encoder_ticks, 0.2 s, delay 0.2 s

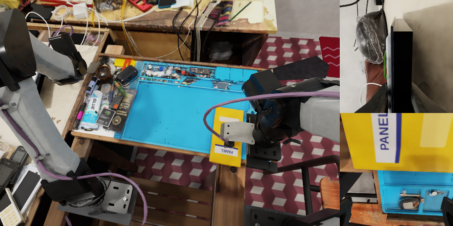R joints 27 87 44 -51 0 -62, 184 -155 46, -7 -4 -100, 100 -2 -7, 89. L joints 26 131 60 36 -60 59, 353 580 49, 0 96 -28, 1 -28 -96, 20. Camera 39 12 558, 38 14 -91, 17 -98 -8
2358,3041,2548,1465,2048,1347,89,2341,3533,2731,2458,1366,2719,20

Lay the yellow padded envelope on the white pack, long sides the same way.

2350,3016,2548,1490,2050,1336,89,2340,3531,2734,2467,1351,2719,0
